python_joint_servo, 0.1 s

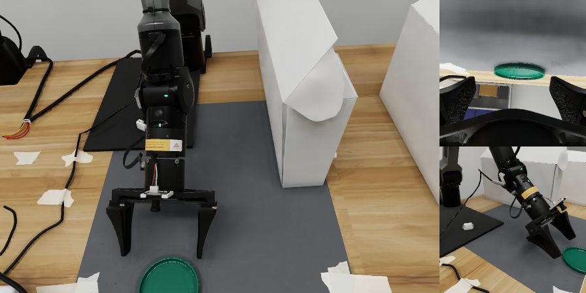R joints 3 114 -52 16 -20 -15, 479 5 36, 79 -5 -61, 2 100 -7, 99. Camera 636 122 446, -64 -8 -77, -2 100 -8
arm.servo_j([0.054, 1.989, -0.913, 0.278, -0.346, -0.267])
arm.gripper.move(0.099)

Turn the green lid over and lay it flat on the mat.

arm.servo_j([0.065, 2.016, -0.950, 0.277, -0.400, -0.221])
